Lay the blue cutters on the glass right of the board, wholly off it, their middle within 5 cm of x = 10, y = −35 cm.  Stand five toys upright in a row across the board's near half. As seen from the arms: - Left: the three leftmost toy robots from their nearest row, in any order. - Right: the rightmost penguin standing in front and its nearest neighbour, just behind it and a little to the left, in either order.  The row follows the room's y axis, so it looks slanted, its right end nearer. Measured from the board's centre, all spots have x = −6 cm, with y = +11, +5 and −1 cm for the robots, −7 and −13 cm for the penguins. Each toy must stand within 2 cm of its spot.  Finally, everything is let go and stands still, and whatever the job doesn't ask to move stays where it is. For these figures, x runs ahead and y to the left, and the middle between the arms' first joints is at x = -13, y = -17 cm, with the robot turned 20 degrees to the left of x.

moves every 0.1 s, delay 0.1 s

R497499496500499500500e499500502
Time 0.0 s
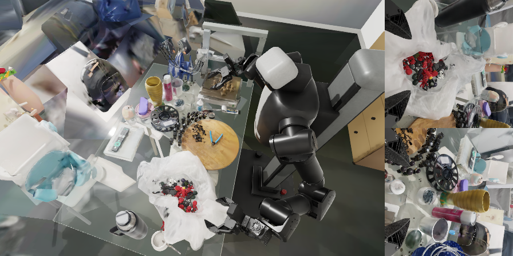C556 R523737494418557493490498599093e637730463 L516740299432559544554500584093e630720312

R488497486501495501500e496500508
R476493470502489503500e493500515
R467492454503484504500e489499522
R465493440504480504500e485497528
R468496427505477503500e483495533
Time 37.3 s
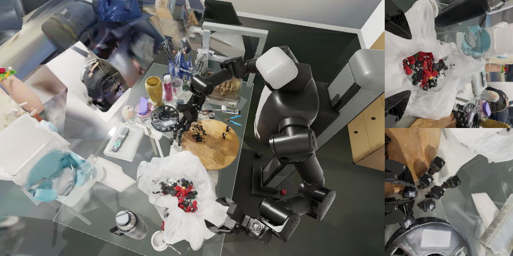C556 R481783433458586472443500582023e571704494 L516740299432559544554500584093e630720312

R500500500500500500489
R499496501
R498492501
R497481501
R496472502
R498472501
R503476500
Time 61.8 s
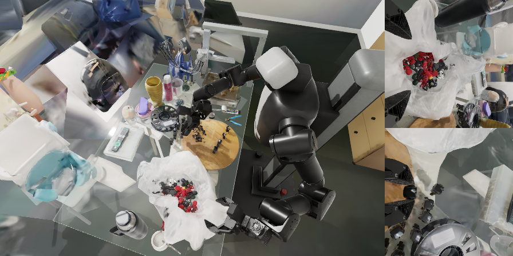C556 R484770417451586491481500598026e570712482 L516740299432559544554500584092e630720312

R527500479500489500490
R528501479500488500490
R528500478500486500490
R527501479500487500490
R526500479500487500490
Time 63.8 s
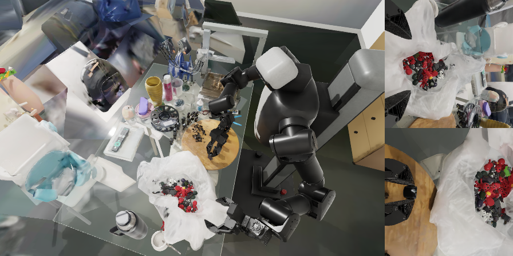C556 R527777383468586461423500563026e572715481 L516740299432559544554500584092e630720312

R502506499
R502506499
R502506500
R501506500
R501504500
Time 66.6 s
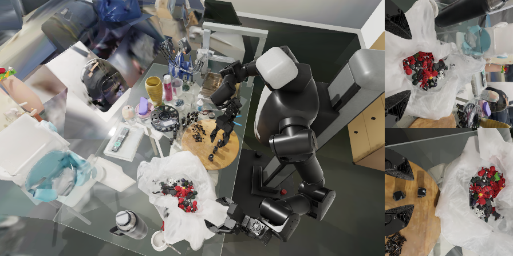C556 R533757390469587461422500563046e569708487 L516740299432559544554500584092e630720312

hold
hold
hold
hold
hold
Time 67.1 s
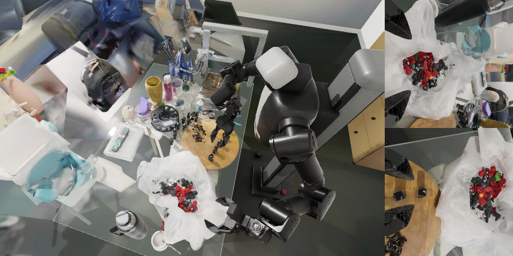C556 R534757390469587461422500563046e569708487 L516740299432559544554500584092e630720312

hold
hold
hold
hold
hold
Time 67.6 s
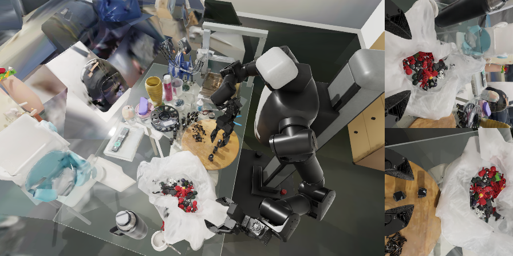C556 R534757390469587461422500563046e569708487 L516740299432559544554500584092e630720312

hold
hold
hold
hold
hold
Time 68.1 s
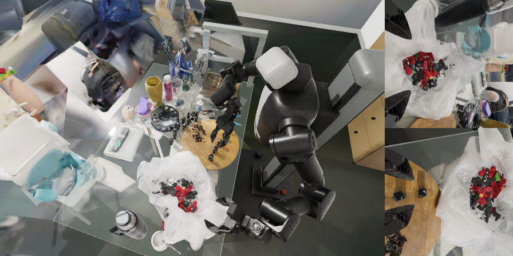C556 R534757390469587461422500563046e569708487 L516740299432559544554500584092e630720312

done
